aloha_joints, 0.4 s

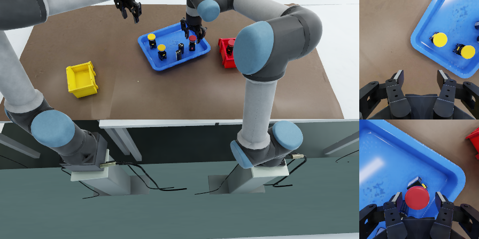R joints -161 -67 87 -110 -90 53, 555 -85 79, 0 0 -100, -57 -82 0, 55. L joints -214 -75 95 -110 -90 -1, 556 206 205, -1 0 -100, -53 -85 1, 56. Camera -297 -1 865, 44 -1 -90, -2 -100 0
[-3.728, -1.305, 1.657, -1.922, -1.575, -0.023, 0.66, -2.811, -1.170, 1.524, -1.923, -1.571, 0.932, 0.65]

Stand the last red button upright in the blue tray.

[-3.728, -1.304, 1.657, -1.921, -1.575, -0.023, 0.66, -2.809, -1.195, 1.472, -1.848, -1.571, 0.933, 0.66]
